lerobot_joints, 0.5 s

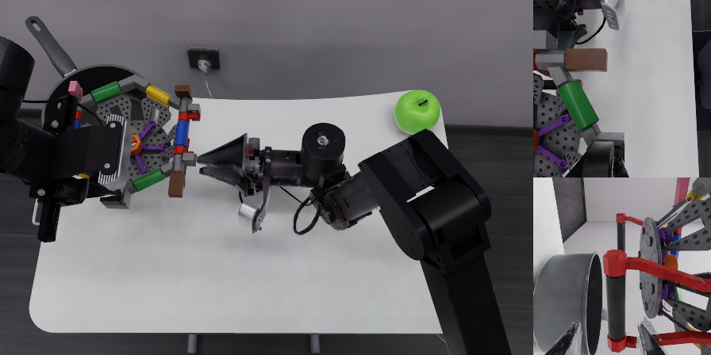R joints 29 139 66 72 -59 -93, 374 67 123, 4 100 -1, 0 1 100, 35. L joints -10 84 80 -73 29 80, 279 173 256, 5 -51 -86, -100 2 -8, 12. Camera 19 -13 841, 42 -2 -91, 0 -100 2
{"right_j1.pos": 29.0, "right_j2.pos": 139.4, "right_j3.pos": 65.9, "right_j4.pos": 72.3, "right_j5.pos": -59.4, "right_j6.pos": -93.3, "right_grip.pos": 40, "left_j1.pos": -10.5, "left_j2.pos": 83.7, "left_j3.pos": 79.5, "left_j4.pos": -73.0, "left_j5.pos": 28.6, "left_j6.pos": 79.9, "left_grip.pos": 13}

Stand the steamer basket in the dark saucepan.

{"right_j1.pos": 25.8, "right_j2.pos": 138.0, "right_j3.pos": 63.0, "right_j4.pos": 73.6, "right_j5.pos": -63.3, "right_j6.pos": -94.4, "right_grip.pos": 41, "left_j1.pos": -10.3, "left_j2.pos": 83.7, "left_j3.pos": 79.5, "left_j4.pos": -73.1, "left_j5.pos": 27.0, "left_j6.pos": 79.7, "left_grip.pos": 0}
